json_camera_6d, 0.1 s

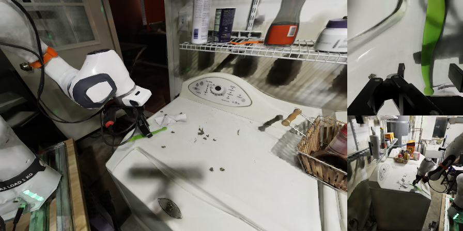R -110 65 609, 28 71 64, -33 -56 76, 66. Camera 444, -4 -80 -60
{"arm": {"position": [-0.110, 0.065, 0.609], "rotation": [-0.900, 0.428, -0.077, -0.331, -0.558, 0.761], "gripper": 0.066}}

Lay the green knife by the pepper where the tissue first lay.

{"arm": {"position": [-0.103, 0.076, 0.621], "rotation": [-0.896, 0.435, -0.090, -0.342, -0.546, 0.765], "gripper": 0.066}}
